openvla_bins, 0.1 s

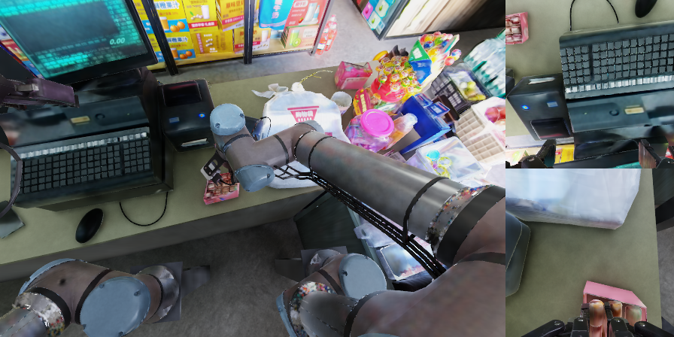R -67 16 729, -4 40 91, 17 90 -39, 17. L -383 -125 392, -9 -12 99, -99 6 -8, 87. Camera 766, 5 -40 -92

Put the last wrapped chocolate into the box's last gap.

128 128 128 128 128 129 87 128 128 128 128 128 128 254
